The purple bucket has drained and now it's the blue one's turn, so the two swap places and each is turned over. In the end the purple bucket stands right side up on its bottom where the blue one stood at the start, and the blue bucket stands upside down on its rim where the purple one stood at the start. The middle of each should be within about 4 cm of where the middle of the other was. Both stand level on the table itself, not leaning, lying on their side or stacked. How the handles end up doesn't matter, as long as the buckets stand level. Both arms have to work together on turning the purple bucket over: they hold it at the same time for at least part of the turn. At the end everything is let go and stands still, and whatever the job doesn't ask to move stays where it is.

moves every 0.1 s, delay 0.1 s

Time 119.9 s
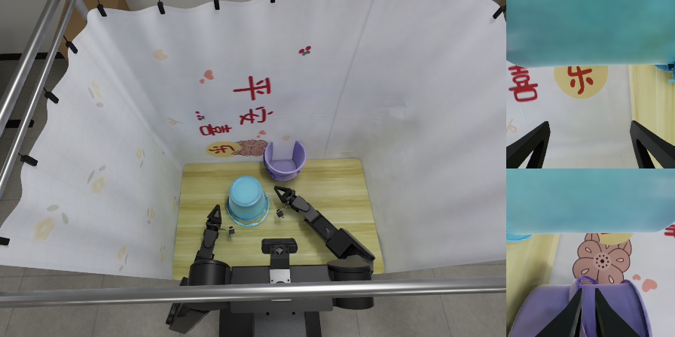C565 R519809365423505564492400498011e605780282 L450810341521494598487599509072e418781229

done
